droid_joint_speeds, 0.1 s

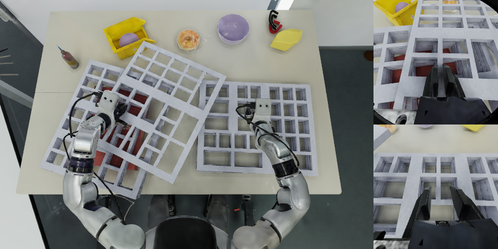R joints -57 -60 39 14 89 39 -25, 424 -231 78, 77 1 -64, -1 -100 -2, 35. L joints -64 65 -33 21 -57 55 -25, 418 229 119, 67 -34 -66, -43 -90 2, 8. Camera 149 2 880, 26 1 -97, 1 -100 -1

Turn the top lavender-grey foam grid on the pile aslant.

[0.10, 0.03, 0.03, 0.00, -0.06, -0.11, 0.00, 0.58, 0.35, 0.43, 0.09, 0.08, 0.00, -0.31, -0.34, 1.00]
